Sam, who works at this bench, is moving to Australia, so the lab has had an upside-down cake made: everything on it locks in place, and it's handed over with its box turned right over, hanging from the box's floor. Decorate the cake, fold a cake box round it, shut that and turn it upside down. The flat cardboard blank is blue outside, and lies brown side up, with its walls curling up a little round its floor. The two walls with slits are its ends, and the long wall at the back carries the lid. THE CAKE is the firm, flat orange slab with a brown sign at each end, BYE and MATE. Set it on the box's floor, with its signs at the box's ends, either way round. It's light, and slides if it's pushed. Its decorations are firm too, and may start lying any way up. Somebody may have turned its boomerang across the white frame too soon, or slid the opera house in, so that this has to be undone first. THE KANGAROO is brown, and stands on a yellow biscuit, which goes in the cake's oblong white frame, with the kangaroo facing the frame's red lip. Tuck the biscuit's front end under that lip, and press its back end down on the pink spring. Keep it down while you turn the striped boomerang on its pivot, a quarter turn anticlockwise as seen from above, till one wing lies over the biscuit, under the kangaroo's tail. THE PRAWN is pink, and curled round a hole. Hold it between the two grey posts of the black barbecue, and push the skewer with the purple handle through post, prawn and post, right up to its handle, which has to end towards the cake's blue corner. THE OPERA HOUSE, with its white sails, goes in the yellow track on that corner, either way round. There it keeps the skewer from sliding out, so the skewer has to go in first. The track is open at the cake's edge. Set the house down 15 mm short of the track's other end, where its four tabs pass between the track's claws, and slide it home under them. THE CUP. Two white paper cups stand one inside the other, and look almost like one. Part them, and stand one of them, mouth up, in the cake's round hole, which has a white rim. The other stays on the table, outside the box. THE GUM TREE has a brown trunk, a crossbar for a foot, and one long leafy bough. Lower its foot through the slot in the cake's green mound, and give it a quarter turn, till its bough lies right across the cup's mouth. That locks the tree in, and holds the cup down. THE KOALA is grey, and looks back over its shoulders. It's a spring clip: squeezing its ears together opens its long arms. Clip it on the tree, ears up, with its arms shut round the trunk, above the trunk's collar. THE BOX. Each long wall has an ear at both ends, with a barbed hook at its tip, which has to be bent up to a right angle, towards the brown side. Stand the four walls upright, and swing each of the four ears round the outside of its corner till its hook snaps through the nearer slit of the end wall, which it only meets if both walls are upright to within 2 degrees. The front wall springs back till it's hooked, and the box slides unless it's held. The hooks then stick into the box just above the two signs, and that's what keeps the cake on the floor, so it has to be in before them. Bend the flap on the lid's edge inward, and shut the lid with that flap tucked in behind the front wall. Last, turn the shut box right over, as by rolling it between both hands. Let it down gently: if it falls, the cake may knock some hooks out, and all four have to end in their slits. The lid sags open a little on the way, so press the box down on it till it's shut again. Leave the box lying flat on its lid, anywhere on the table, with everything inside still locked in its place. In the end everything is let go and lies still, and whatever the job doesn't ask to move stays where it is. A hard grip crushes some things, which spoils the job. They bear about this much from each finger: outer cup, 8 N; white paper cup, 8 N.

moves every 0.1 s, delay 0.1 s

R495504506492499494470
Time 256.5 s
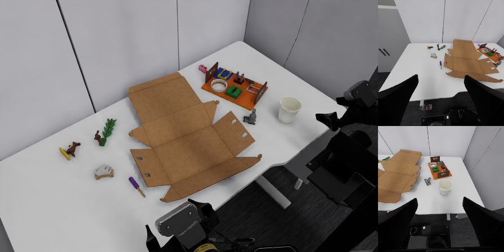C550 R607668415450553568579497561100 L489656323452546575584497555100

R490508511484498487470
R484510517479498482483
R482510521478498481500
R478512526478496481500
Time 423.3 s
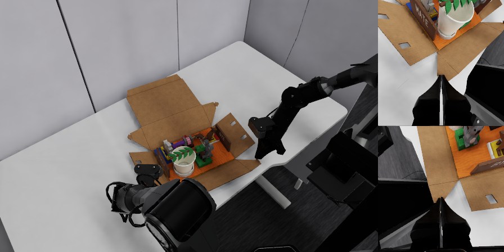C550 R557703394461586467475525594000 L483704354531587539595474481000

R516475511 L483474489
R512482507 L487481493
R507490503 L492489497
R503495500 L495494500
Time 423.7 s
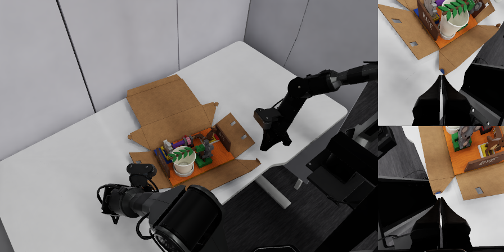C550 R560697397462586467475524594000 L480698351531586540595474482000

R502496500 L495495501
R501496500 L495495502
R501497500 L495495502
R501498500 L496497502
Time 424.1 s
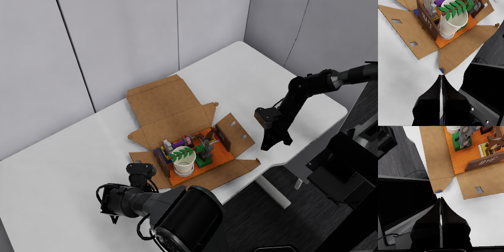C550 R561697397462586467475525594000 L479698351531586540595474481000

L498498501
hold
hold
hold
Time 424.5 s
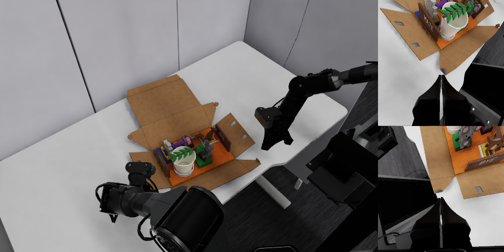C550 R561696397462586467474525593000 L479697352530586540595475481000

hold
R494500514502501502500 L491501513501501501500
R489501528503502504500 L483502525503502502500
R485503538504502505500 L478503535505502503500
R483505541503501505500 L477504540506502503500
R482505542503501506500 L477504542507502504500
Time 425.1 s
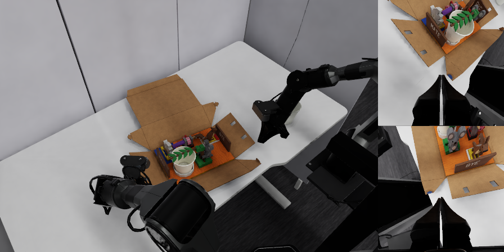C550 R558696406459586470475521595000 L473697358529586542595478479000

R481505542503502506500 L477504542507502504500
R481505542504502506500 L477504542507502504500
R481505542504503506500 L477504542507502504500
R481505542504503506500 L477504542507502504500
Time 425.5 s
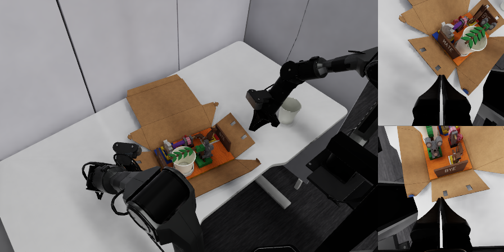C550 R553697419453584474476516596000 L465698371527584547595483475000

R482506542504503506500 L477504542506502504500
R481506543504503506500 L477504543506502504500
R482506543504502506500 L477504543506502504500
R482505543504502506500 L477504542507502504500
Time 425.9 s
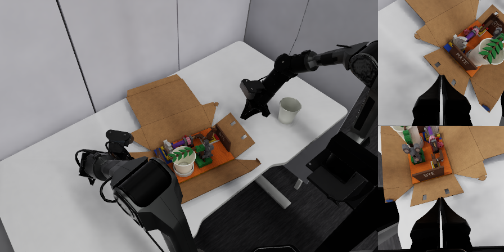C550 R547697433447582479478510597000 L457699384525582551595489472000

R482505543503503506500 L478504542507503504500
R483505540503503505500 L479504540506502503500
R487505528502502504500 L486503530505502502500
R489505523502502503500 L490503525504501501500
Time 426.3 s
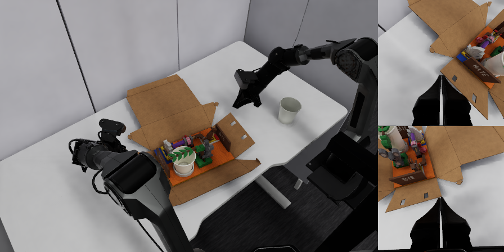C550 R542698446442580484479504598000 L449700396522580556595495469000

R490505520501502503500 L493503522504501501500
R491505520501502503500 L494503522503502501500
R492505518501501503500 L496502520503502500500
R493505514 L498502517
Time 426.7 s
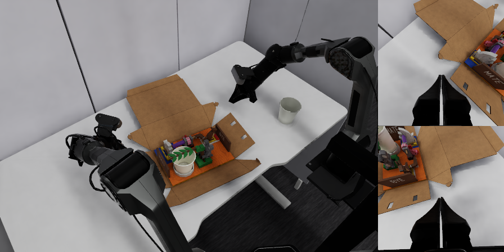C550 R539698453439578487481502598000 L444700402521579558595498468000

R494505511500501502500 L499503513502501500500
R495505509 L500503512
R495505508500501502500 L500503512502501500500
R495505508 L500502512
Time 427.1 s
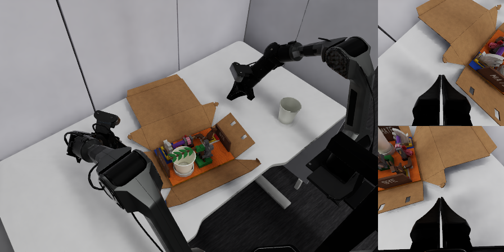C550 R538698457438577488481500598000 L442700405521578559594500467000

R495505508 L500502512
R496504506 L502502509
R497504503 L504502507
R498504500 L505503505
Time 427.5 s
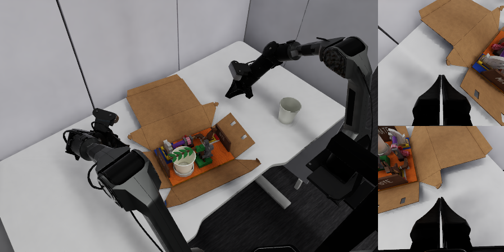C550 R537698459437577489481498598000 L441700408520577560594501467000

R499505499 L505503504
R499505499 L505503504
R499505499 L505503504
R499504499 L504502503
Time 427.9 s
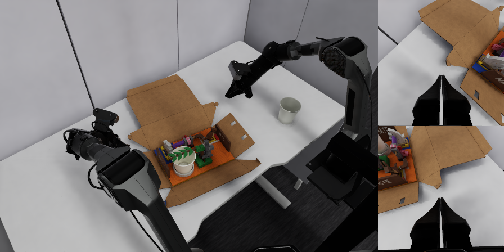C550 R536699459437577489481499598000 L441701408521577560594501466000

R499502499 L502501502
hold
hold
hold
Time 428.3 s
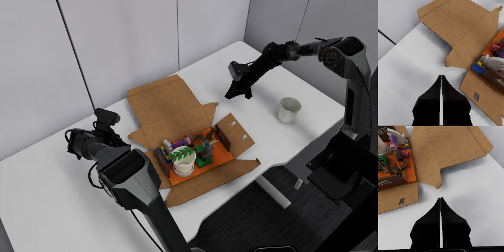C550 R536700459437576488482500598000 L442701408522577560594500466000

hold
R495507498 L502506506
R489513498 L504512511
R485518497 L506517516
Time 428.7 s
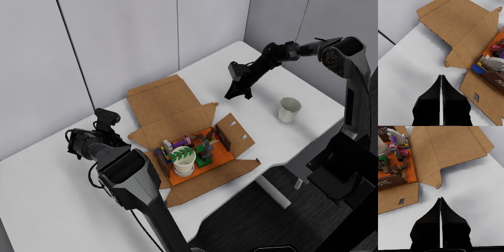C550 R536701459437576488482501598000 L443702409522577560594499466000

R482519498 L506519517501500501500
R483511497 L506511513
R484504497 L506503509
R487497496 L507496505
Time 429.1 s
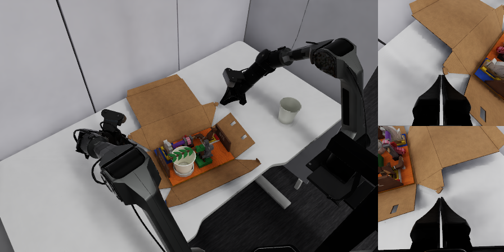C550 R532706457437576487481502598000 L446707414523577560594498466000

R488494495 L508494502
R488494495 L510493501
R488493495 L511492501
R487494495 L511495503
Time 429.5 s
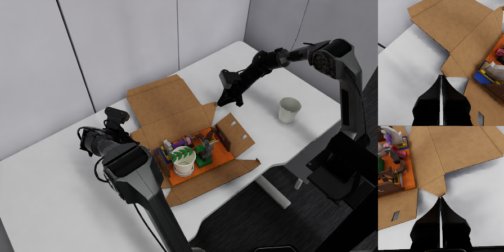C550 R528706455437576487481502598000 L448706415522577560594500465000

R487495496 L511497504
R490495498 L509498503
R494496500 L505499501
R497498501 L502498499
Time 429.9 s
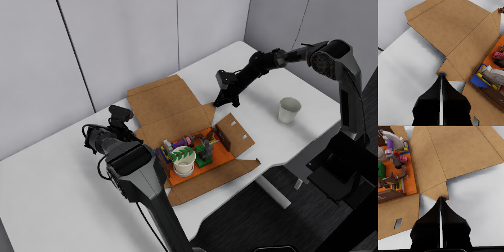C550 R525705454436576487482502598000 L451706416522577560594500465000

R498498501 L501498498
R506492503 L497492492
R514485505 L493485486
R520479506 L489480481
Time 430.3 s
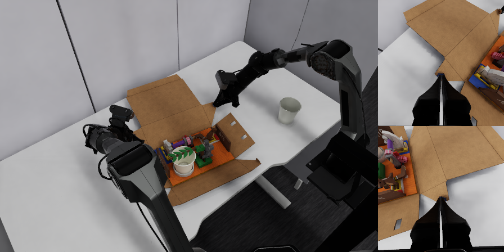C550 R525704454437576488481501598000 L452705416522576560594500465000

R525477505 L487479477
R519484502 L490487481
R512491499 L495495487
R506497497 L498500491
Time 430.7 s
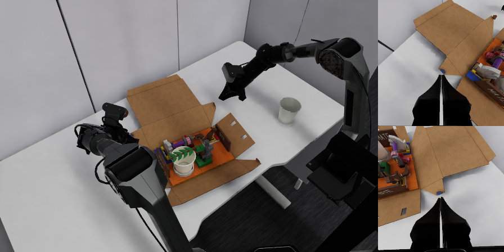C550 R530698456436576489482499598000 L448698412521575562594501467000

R504498497 L500502493
R504498497 L499501495
R504498498 L499500497
R503498498 L499499499
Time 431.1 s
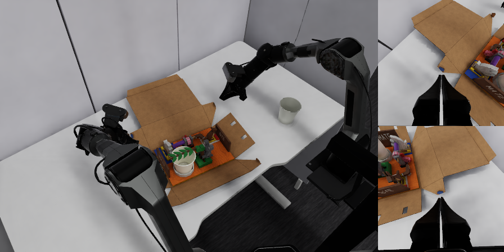C550 R531698456436576489481499598000 L449698410522576561594500465000

R502499499
hold
hold
hold
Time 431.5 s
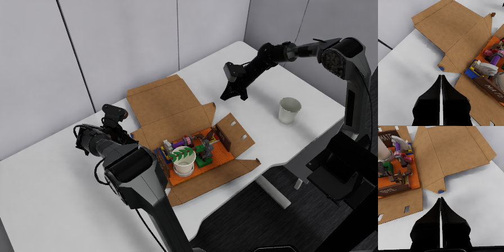C550 R532697455437576488481500598000 L448698410522577560594500466000

hold
R509504490497501499500 L503501485498498496500
R518508479493500497500 L507501471497496492500
R524511472490500496500 L510502460495494489500
R517508478492500498500 L508501470497495491500
R518508477491500498500 L509501472497495491500
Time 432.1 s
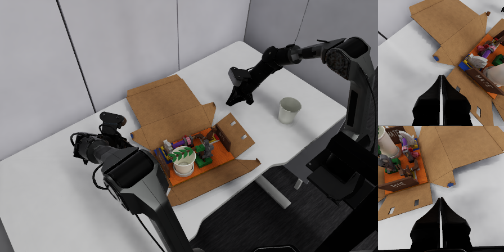C550 R538700449440578483482508598000 L450699401525578558595492469000

R520509474490500497500 L509502470497494491500
R523510469489500497500 L512503465496494489500
R522510469489499497500 L511510463496494489500
R521511470490499497500 L511516464496494489500
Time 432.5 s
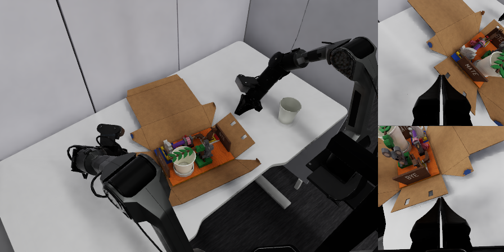C550 R545704440443578474483519597000 L453700389529578556595482476000

R519511471490499497500 L511521465496494489500
R512507480493500499500 L508516477498496493500
R503511483495500500500 L509520488499497495500
R496516484497500500500 L510526496500498496500
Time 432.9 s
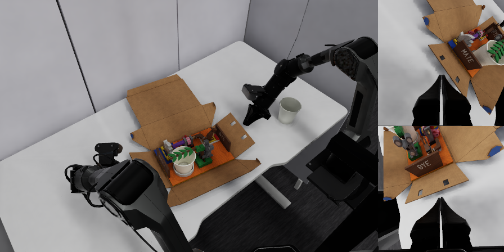C550 R552707431447577466483530594000 L456706378534577554594470484000

R490512486 L512524504500498497500
R486507488 L511519510
R485495491 L512502512
R484487492 L514489511
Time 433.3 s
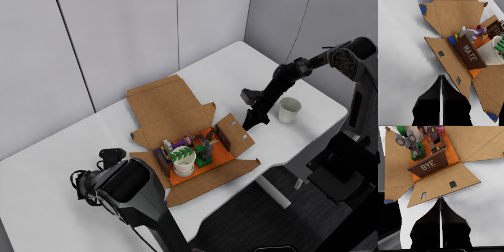C550 R550709428447577464483531593000 L459711379535577554594468485000

R481481493 L516482510
R478477492 L522477512
R475477489 L528479513500503498500
R473479486 L532481514500503498500
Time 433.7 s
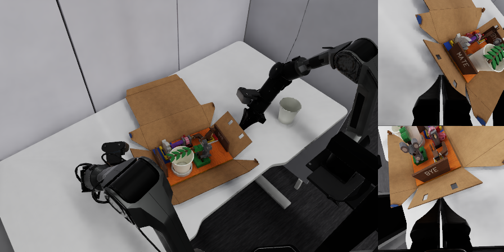C550 R546705426448578466485531594000 L461705382532577555594469488000

R472482485 L533486514500503498500
R474486486 L532490513500503498500
R477489488 L529494511500503498500
R480491489 L526496510500503498500
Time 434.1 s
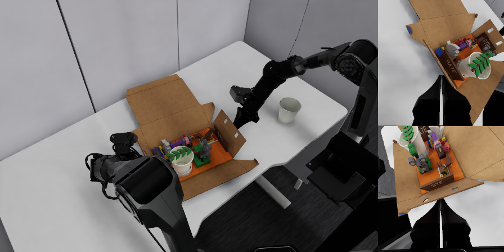C550 R539701423447578465485531594000 L467700385532577555594470488000

R482493490 L524498509500502498500
R483495491 L523499508500502497500
R485496493 L520499507500502497500
R486496493 L521499507501503497500
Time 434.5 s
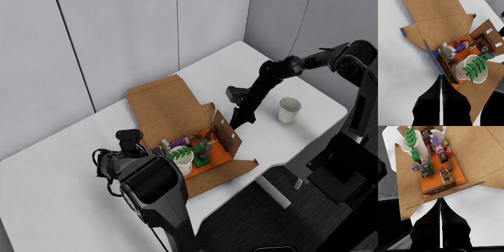C550 R536699421448578465485532594000 L470700387531578555595471487000

R485497493 L521499507501503497500
R484497493 L522499508501503497500
R485498493 L521499507501503497500
R487498495 L519499506500503497500
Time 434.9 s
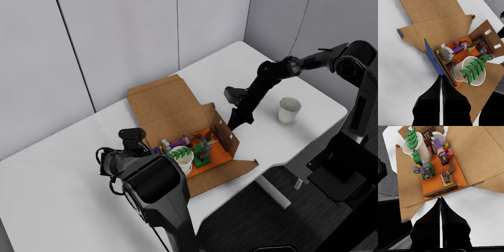C550 R534699420447578465484531594000 L473699388531578555595471487000

R489499496 L517500505500502497500
R490499496 L516500504500502497500
R490499496 L515500504500503497500
R490499496 L515500504501503497500
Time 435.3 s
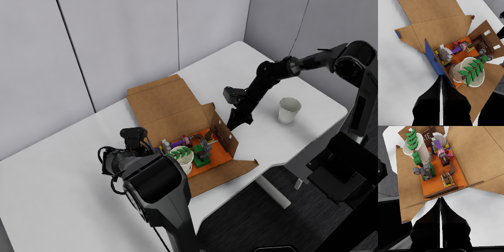C550 R534699419447578465484531594000 L473699388531578555595471488000

R492499497 L515500504501503497500
R495499498 L513500503500503497500
R497500499 L509500501500502498500
R498500500 L506500500
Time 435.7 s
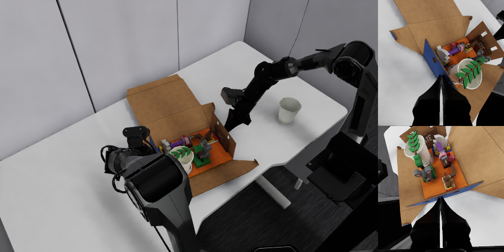C550 R532698418447577465483531594000 L475699389532577555594470487000

L505501500
L505501500
L505500500
R502496502 L502496497
R506492504 L499492494
R509488506 L496488491500500499500
R511484507 L493485489
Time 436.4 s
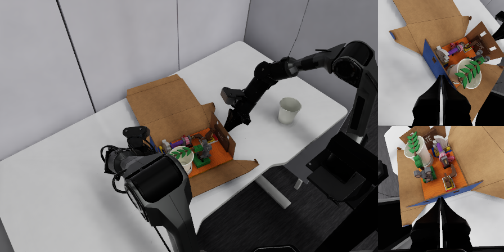C550 R532698418447577465484532593000 L476698389534577555594469486000

R510486507 L491489491
R509492505 L490495493
R501497524501501503500 L489496499493490507516
R493498542501503506500 L488496502485483510516
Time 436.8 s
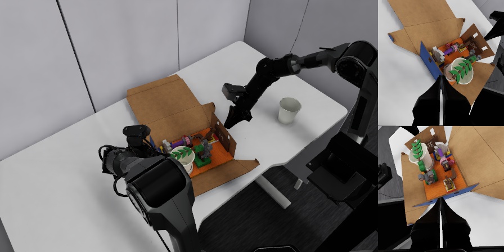C550 R532694420445575464483532593000 L477695387535576554593466486004

R487499556501504509500 L488495505480477513512
R486502559500505510500 L486494508479475514500
R486505559499505510500 L484493509480473516500
R485507559499505510500 L481490511481472517500
